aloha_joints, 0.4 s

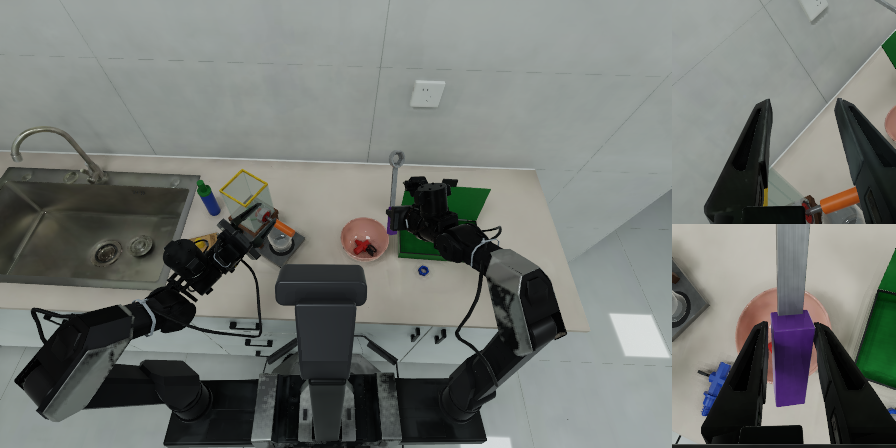R joints 23 91 -70 9 0 13, 395 -171 245, 69 36 -63, 25 -93 -26, 24. L joints -36 70 -32 -51 -5 39, 298 133 372, 77 -63 7, -50 -67 -55, 39. Camera -95 -14 981, 52 -1 -85, 0 -100 1
[-0.631, 1.227, -0.560, -0.882, -0.085, 0.673, 0.37, 0.408, 1.582, -1.217, 0.160, 0.004, 0.228, 0.22]

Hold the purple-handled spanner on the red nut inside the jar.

[-0.640, 1.204, -0.535, -1.092, -0.188, 0.443, 0.38, 0.522, 1.544, -1.155, 0.000, -0.007, 0.536, 0.00]
